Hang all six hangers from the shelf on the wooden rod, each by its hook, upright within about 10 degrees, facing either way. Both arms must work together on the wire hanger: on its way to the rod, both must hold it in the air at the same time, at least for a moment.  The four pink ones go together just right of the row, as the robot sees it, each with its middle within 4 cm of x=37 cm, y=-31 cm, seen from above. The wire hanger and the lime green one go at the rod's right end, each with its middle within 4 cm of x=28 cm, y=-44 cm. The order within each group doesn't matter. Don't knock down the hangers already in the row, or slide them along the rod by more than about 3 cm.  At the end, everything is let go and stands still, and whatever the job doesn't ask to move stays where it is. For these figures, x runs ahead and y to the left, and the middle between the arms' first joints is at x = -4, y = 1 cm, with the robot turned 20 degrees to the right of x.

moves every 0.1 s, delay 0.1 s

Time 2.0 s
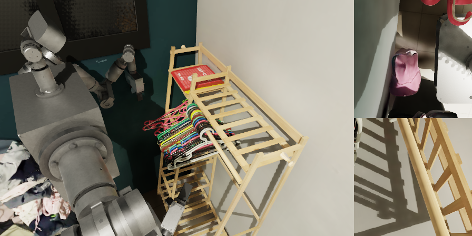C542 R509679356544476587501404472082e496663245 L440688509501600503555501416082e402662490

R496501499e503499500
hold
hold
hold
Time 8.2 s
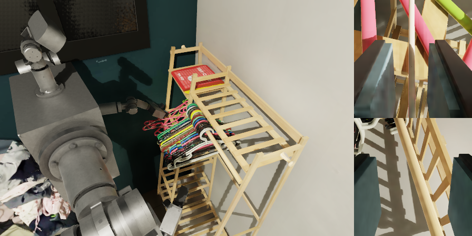C542 R507680355540475588500404473031e498661244 L484733520569564534553489416014e379682464

L505504503
L503503502
L501502501500500499485
L501500500500500499486
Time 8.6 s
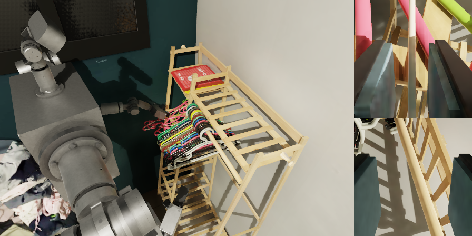C542 R507680355540475588500404473031e498661244 L486734521569564534552489416009e381682465

hold
hold
hold
L499496500
L498491500499500499497
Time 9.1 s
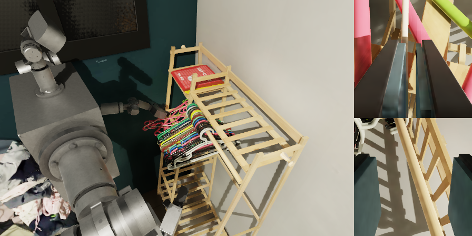C542 R507680355540475588500404473031e498661244 L486734521569564534553488416004e381682464

L497486499498499496497
L495484498498498494497
L493482498497498492497
L491480498496498490497
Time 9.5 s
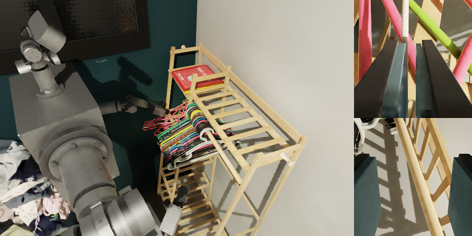C542 R507680355540475588500404473031e498661244 L485726520574558533553480417004e376683463

L489479498495497488497
L487479497495496487497
L487481497495496488497
L488484496495497488497
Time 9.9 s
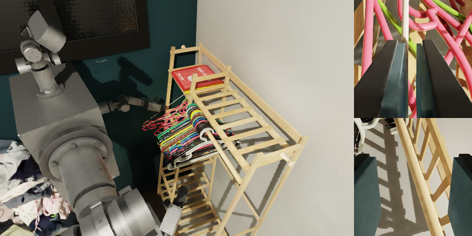C542 R507680355540475588500404473031e498661244 L480717519582546534552464422004e367684460

L490486497496498490497
L491491498496498492497
L495496499498499496497
hold
